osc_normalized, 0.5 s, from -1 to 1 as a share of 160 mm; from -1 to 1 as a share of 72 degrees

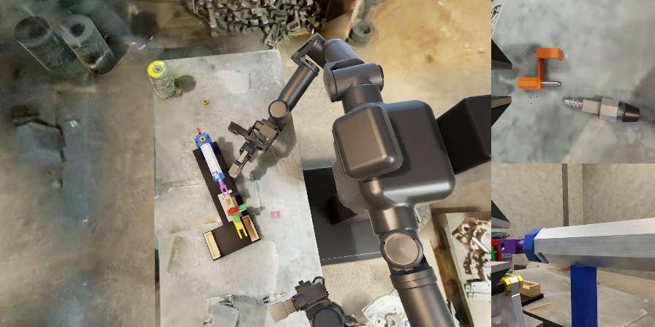R 369 -110 144, 68 73 -4, -3 -2 -100, 34. L 169 342 79, -11 5 -99, 29 -95 -8, 27. Camera 364 209 1220, -4 -31 -95, -99 12 0

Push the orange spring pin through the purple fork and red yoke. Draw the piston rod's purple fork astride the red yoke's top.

[0.207, 0.220, -0.026, 0.009, -0.031, 0.006, 0.36, -0.041, 0.011, -0.336, 0.000, -0.001, 0.000, 0.49]
